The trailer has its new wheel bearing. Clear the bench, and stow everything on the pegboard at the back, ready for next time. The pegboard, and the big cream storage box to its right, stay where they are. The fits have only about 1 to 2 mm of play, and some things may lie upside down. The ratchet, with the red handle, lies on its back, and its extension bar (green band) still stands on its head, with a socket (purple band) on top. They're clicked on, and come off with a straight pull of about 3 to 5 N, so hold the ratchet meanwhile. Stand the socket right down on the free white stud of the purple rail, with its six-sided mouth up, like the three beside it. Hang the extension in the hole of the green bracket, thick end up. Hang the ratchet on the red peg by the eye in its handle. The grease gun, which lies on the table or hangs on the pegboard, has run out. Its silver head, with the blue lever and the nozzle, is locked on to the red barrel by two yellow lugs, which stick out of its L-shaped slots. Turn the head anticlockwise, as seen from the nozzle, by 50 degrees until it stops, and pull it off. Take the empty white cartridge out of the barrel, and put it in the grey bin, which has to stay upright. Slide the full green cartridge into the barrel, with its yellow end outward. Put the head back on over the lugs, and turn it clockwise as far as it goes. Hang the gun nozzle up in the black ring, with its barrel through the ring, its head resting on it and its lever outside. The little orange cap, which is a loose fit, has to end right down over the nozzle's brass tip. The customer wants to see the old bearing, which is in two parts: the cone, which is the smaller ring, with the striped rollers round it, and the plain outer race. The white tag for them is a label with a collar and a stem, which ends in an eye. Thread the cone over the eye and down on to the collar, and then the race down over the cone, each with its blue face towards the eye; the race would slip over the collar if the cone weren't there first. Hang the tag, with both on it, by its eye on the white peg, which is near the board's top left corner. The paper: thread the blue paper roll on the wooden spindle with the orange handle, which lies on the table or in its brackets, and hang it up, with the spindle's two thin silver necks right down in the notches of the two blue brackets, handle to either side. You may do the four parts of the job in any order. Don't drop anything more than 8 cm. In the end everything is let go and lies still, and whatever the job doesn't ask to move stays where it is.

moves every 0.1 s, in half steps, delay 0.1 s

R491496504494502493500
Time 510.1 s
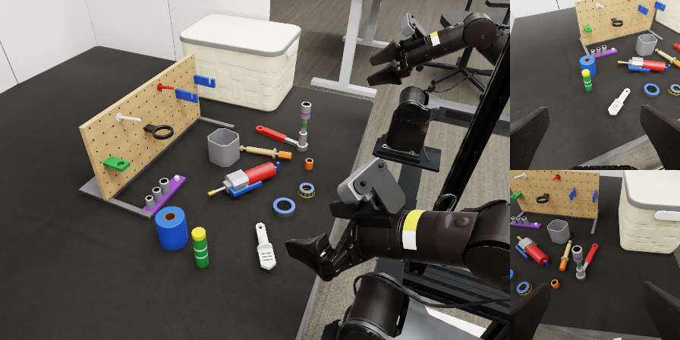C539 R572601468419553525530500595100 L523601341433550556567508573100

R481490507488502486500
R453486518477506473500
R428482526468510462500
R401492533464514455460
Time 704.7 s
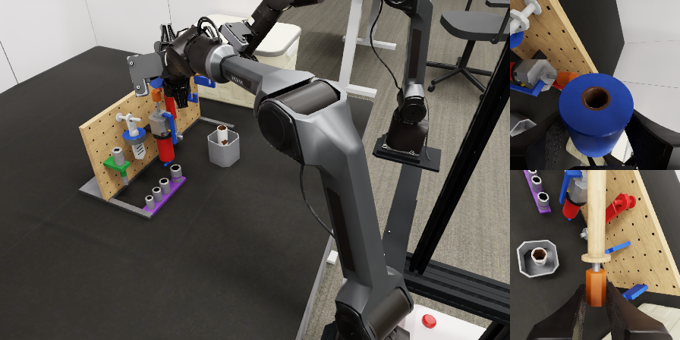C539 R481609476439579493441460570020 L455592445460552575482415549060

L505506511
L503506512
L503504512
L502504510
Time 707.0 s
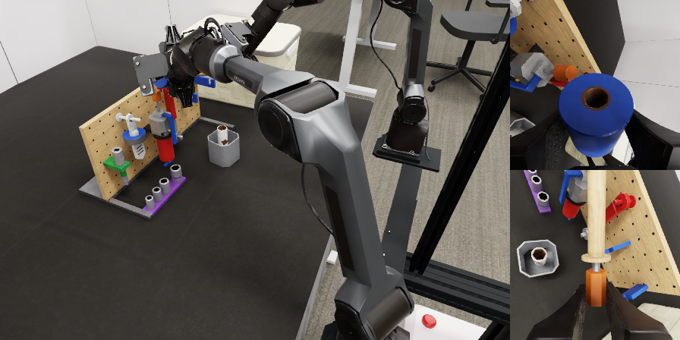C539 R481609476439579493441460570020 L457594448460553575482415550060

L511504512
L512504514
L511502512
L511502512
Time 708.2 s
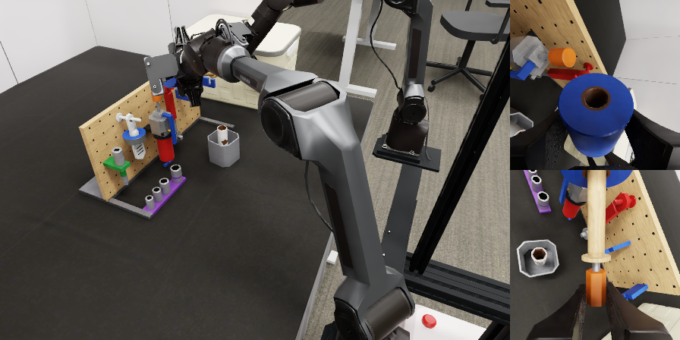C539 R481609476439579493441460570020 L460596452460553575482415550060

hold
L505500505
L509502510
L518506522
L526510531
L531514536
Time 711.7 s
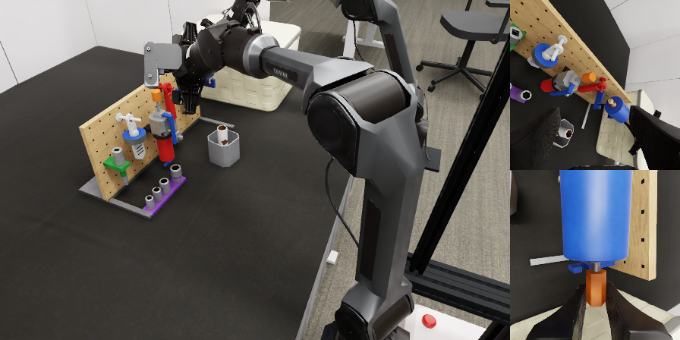C539 R472615503450587503422454543020 L461585420448556564505426568076

R500534516505494495490 L491510336460510522500
R499530506 L505516336460512520500
R501526504 L516520338460514520500
R501520504 L531526342457516519500
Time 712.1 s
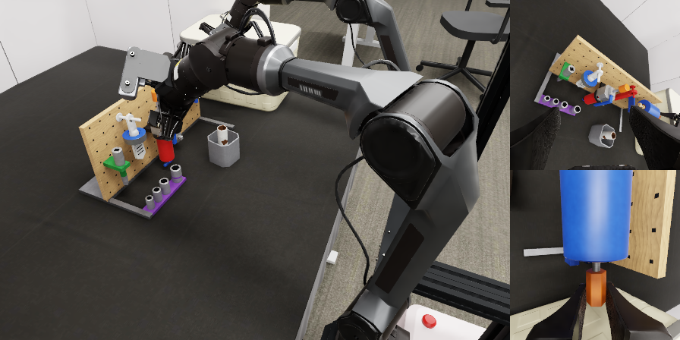C539 R472618505451587504421454540020 L460585392442560555519444581076

R503516503 L542532345457518519500
R502512501 L559540354455522517500
R502512501 L571546359455524517500
R502510501 L584556372457526517500
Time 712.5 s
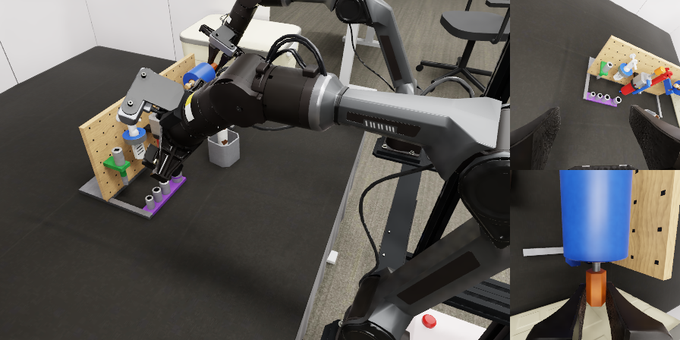C539 R472619505451587504421454540020 L468588366439564546533468589076

R502510501 L591564383456526515500
R502510501 L589566408460526514500
R502506501 L583564426464526511500
L561550454475520506500
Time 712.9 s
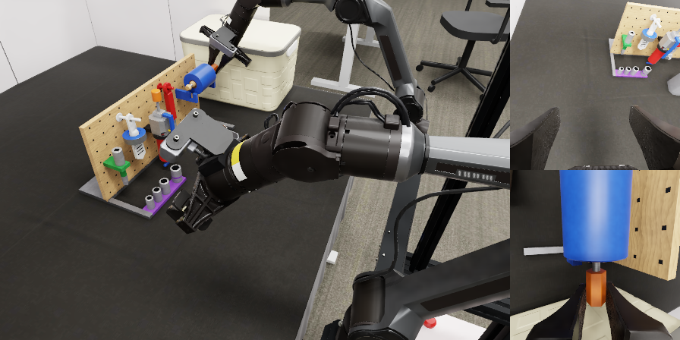C539 R472620505452588504420454539020 L482597347437567539547493588076

L543538475484514502500
L525524492493508498500
L514518499499504494500
L509514502501502494500
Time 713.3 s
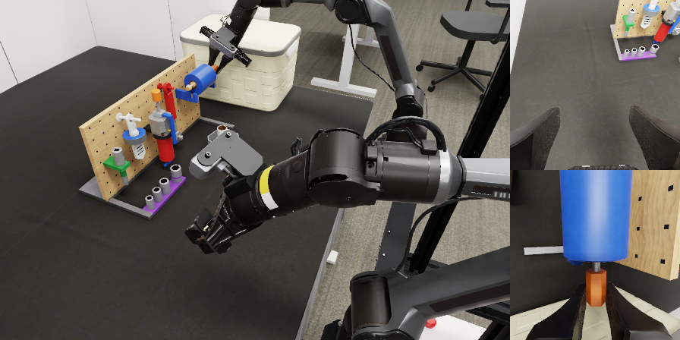C539 R472620505452588504420454540020 L487600344437568538552502585076

L507512504502502493500
L507512504502502493500
L507512502502502493500
L507510502502500493500
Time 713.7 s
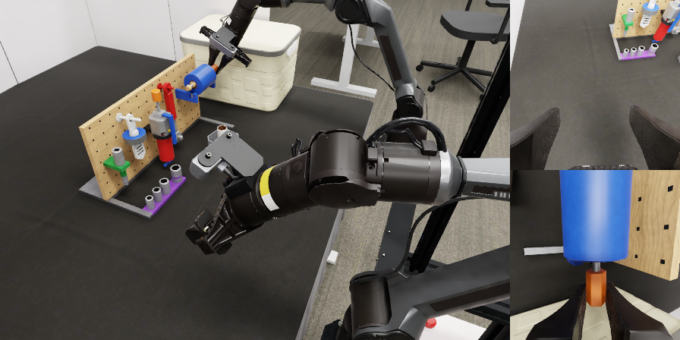C539 R472620505452588504420454540020 L487600344438568538553501585076

L505508503
L502504501
hold
hold
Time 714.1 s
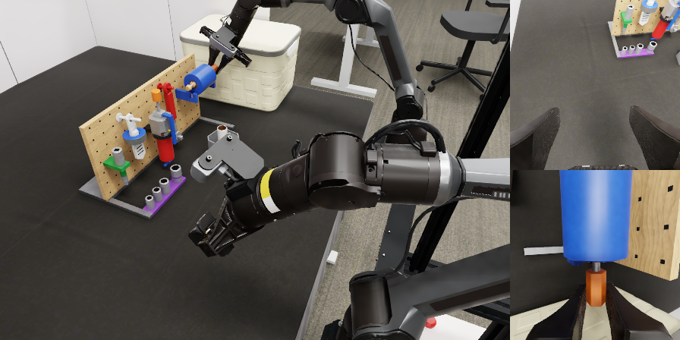C539 R472620505452588504420454540020 L488601344439569539553500585076

hold
R499500496502500500490
R499500494504500499490
R501502494505500497490
R501502498505502497490
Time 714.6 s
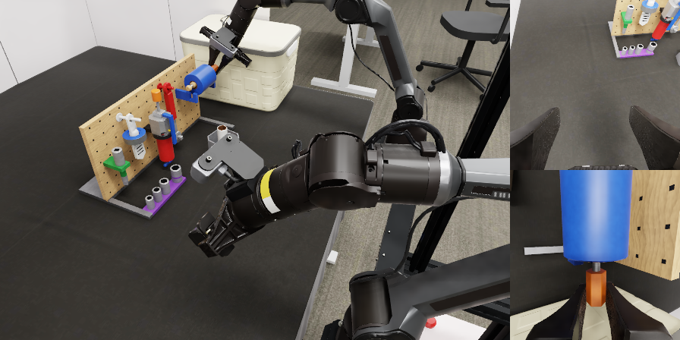C539 R473620506453588505420455539020 L488601344439569539553499585076

R499500494
R499498494
R499498494
R499498494
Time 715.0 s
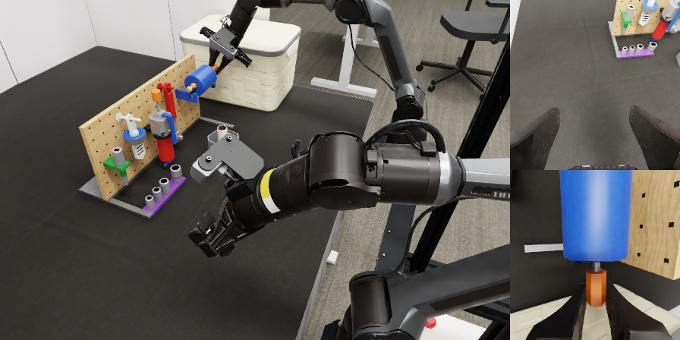C539 R473621506453588506420455539020 L488601344439569539553499585076

R499498494
R499498496
hold
hold
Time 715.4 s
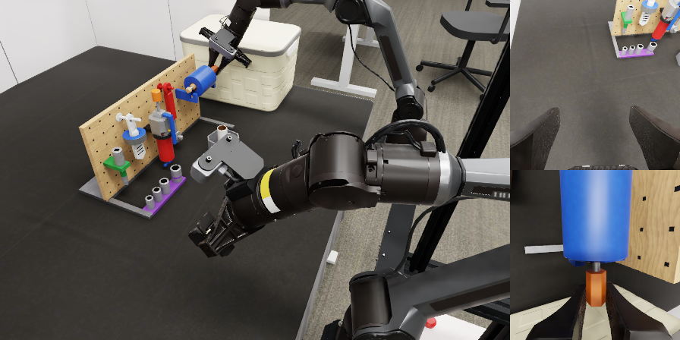C539 R473621505454588506420455539020 L488601344439569539553499585076

hold
R500500502
R501504504
R501510506500500502490
R501514506
R499518506
R498514507
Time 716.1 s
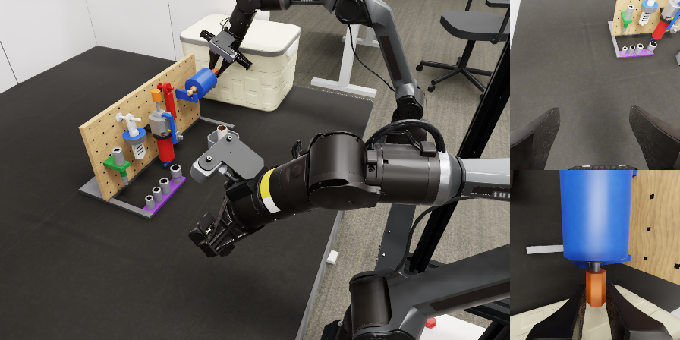C539 R473624505454589506419456539020 L488601344439569539553499585076

R498508507
R498510507
R497512505
R497510505
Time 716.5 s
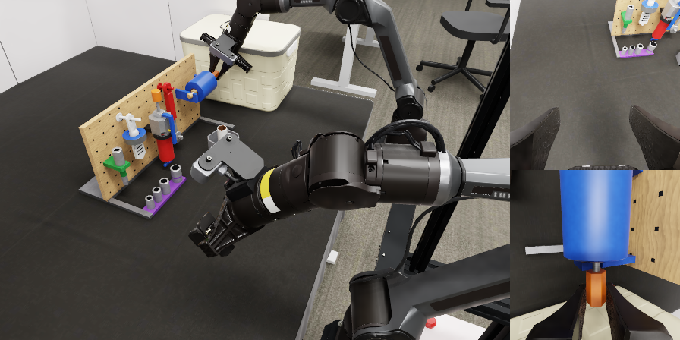C539 R473625505454588507420455539020 L488601344439569539553499585076

R497512505
R497516505
R499516504
R499514504
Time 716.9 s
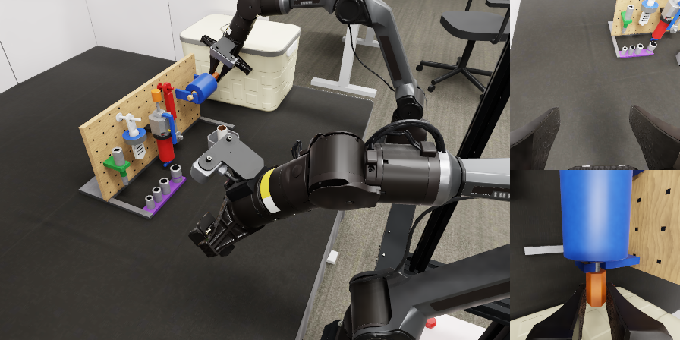C539 R473627505453588507420455539020 L488601344439569539553499585076

R497510505
R499508504
R499506504
R499508504
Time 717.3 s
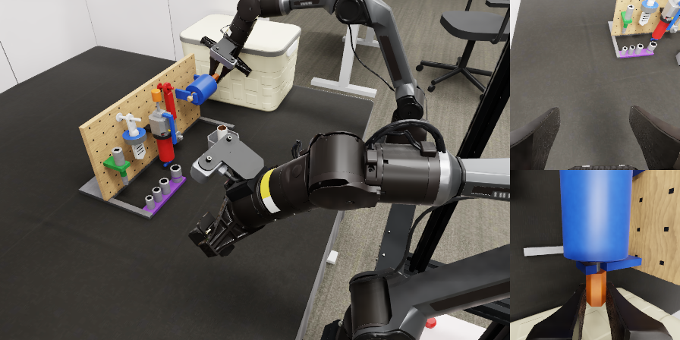C539 R473627505453588507420454539020 L488601344439569539553499585076

R499506504
R499506506
R499506504
R500506502
R500506502
R500506502
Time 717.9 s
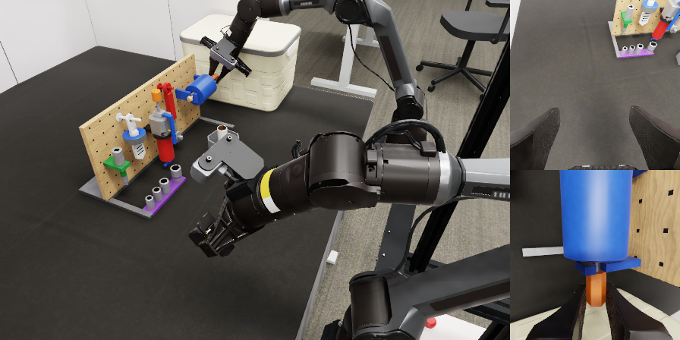C539 R473627505452588506420454538020 L488601344439569539553499585076

R500504502
R500504502
R500504502
R500504502
R500504502
R500504502
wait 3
R500502502500500500514
R500502502500500500513
R500502502500500500510
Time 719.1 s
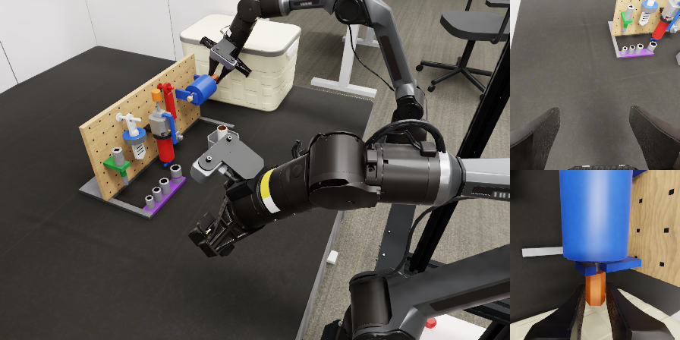C539 R472628506452588507420453539031 L488601344439569539553499585076

R503498497
R503496495
R503496495
R507484494
R513474493
R525448492
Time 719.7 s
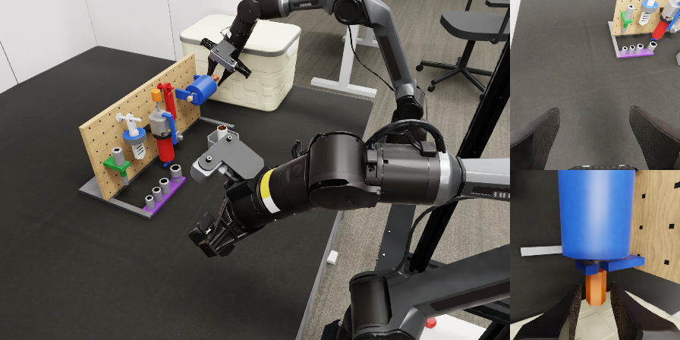C539 R473627505452588507420454539031 L488601344439569539553499585076

R537426491
R545404491500500500528
R550390494500500500528
R548394494500500498514
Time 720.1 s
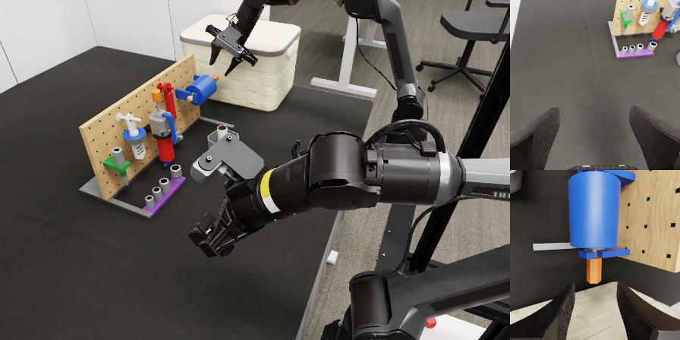C539 R479615504452588506420454538058 L488601344439569539553499585076

R544398495
R534424496
R526446498
R515470501
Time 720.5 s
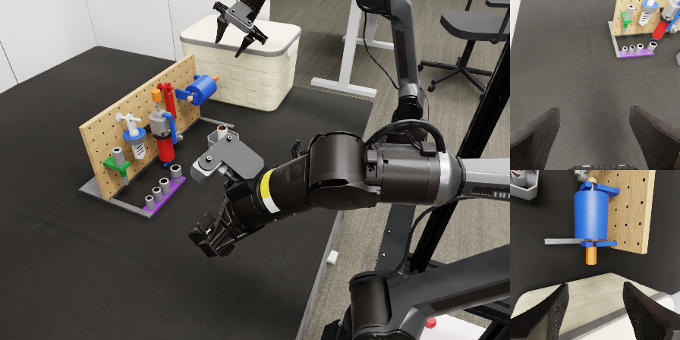C539 R484602503453588505420454538059 L488601344439569539553499585076

R509482502
R505486503
R503486503
R503486503
R503486503
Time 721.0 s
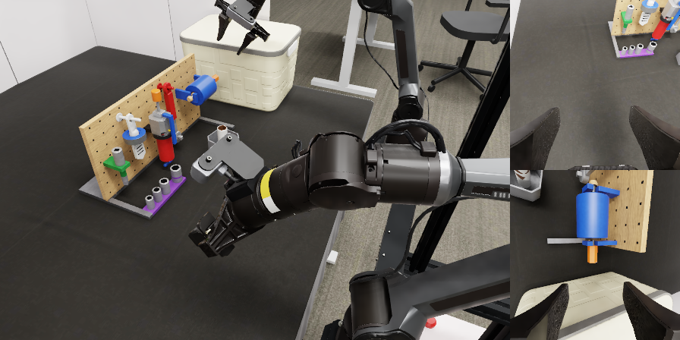C539 R484601503453588505420455539059 L488601344439569539553499585076

R503488503
R503492503
R502496501
hold
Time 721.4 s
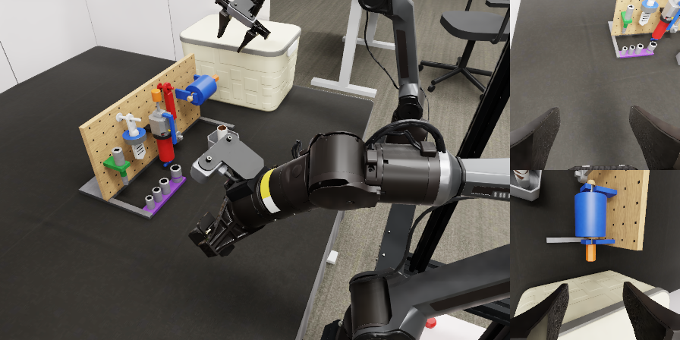C539 R485600503453588506420454539059 L488601344439569539553499585076

hold
hold
hold
hold
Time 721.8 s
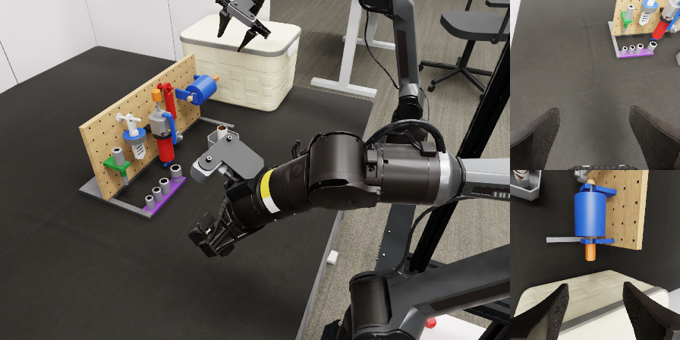C539 R485600503452588506420454539059 L488601344439569539553499585076

hold
hold
hold
hold
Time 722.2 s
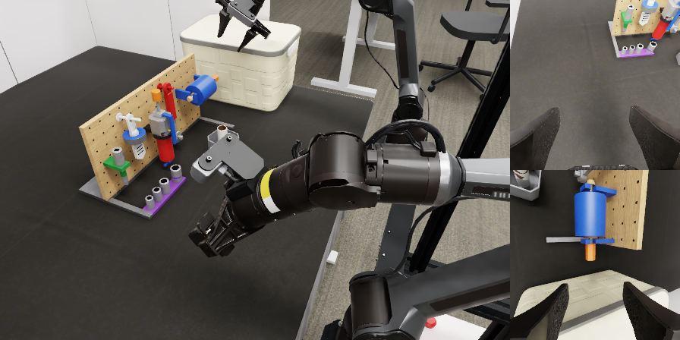C539 R485600503452588506420454539059 L488601344439569539553499585076

hold
hold
hold
hold
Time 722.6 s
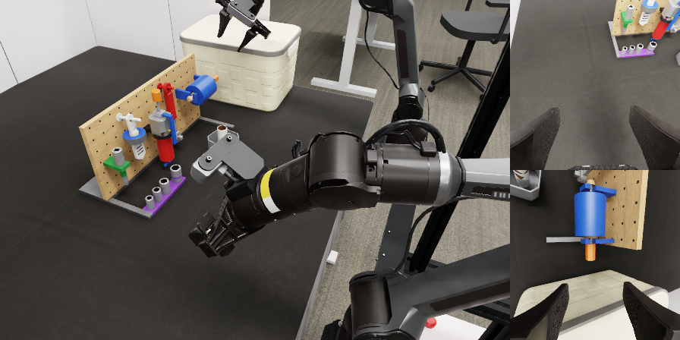C539 R485599503452588506420454539059 L488601344439569539553499585076

done
